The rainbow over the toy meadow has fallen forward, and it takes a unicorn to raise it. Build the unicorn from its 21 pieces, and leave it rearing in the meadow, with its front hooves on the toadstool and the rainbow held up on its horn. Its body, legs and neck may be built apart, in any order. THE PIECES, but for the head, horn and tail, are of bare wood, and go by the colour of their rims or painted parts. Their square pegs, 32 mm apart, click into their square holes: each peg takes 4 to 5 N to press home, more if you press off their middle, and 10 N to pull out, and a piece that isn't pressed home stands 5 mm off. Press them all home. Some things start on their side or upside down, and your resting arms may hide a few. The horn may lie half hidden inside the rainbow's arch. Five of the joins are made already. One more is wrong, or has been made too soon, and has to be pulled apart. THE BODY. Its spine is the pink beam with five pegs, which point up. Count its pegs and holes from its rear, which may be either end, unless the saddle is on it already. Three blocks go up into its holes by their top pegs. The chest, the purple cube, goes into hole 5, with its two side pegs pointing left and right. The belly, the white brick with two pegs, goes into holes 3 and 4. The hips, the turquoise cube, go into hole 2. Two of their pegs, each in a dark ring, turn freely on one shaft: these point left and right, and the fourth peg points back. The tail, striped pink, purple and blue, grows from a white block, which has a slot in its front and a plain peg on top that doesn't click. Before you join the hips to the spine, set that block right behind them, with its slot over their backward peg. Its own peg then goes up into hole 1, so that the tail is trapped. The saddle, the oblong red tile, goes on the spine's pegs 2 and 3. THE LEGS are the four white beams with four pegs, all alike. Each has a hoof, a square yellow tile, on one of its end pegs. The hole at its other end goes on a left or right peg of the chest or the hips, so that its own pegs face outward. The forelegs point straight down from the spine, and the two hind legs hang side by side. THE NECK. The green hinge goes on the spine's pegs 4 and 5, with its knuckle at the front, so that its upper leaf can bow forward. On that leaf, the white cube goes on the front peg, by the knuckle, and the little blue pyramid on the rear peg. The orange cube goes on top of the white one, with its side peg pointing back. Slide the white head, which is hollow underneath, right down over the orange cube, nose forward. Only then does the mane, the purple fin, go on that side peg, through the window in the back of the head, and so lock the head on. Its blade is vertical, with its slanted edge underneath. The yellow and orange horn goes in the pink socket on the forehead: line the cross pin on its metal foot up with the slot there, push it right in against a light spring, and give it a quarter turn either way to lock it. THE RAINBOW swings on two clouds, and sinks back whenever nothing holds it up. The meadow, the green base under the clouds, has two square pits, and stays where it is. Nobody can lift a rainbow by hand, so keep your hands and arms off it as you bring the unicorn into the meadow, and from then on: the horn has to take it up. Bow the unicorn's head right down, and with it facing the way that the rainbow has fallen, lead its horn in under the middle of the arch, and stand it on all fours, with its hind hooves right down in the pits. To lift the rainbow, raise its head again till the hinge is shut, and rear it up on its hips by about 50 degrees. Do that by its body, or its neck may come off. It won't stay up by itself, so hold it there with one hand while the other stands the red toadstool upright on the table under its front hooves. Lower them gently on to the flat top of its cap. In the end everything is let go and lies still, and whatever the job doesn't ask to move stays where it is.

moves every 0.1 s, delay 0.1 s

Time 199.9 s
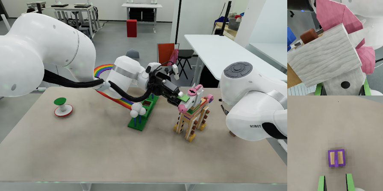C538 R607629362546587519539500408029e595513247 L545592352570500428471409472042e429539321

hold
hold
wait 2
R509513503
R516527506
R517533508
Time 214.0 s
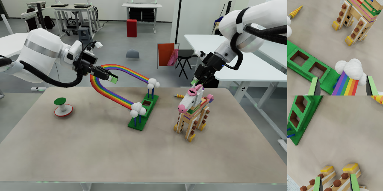C538 R569613411443580482570559539039e603522310 L473594391588546497514468406056e402513286

R500525529530475500500 L439499507523486503500
R500525528530474498500 L438499504518490502500
R501526528529474497500 L438500502513492502500
R499526528528475496500 L439504502507497501500
R499527528527475496500 L439510501
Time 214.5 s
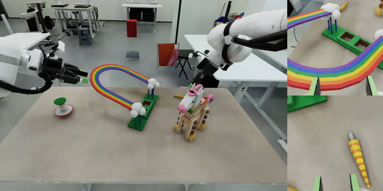C538 R568624424449586500542525587039e602524314 L443594394584546529533498406056e396510269

R496522517516485498500 L444524498
R494516507505496500500 L448533499
R497506501 L453541497
L453540498
L452540497
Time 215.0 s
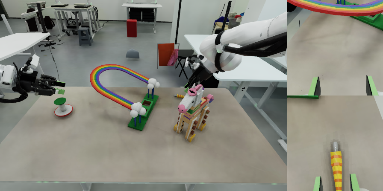C538 R567634432451587510521500598039e601527318 L412610393583546531535500406056e392512280

L453540497
L454540498
L455541498
L479528502
L501514505
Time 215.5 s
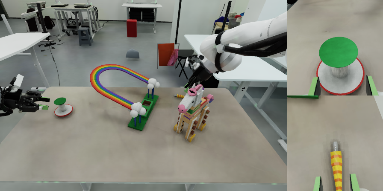C538 R567634432451587510521500598039e601527318 L388631391584546531534500406056e386518299

L510500506
L502500502
L498499499
L500498500
hold
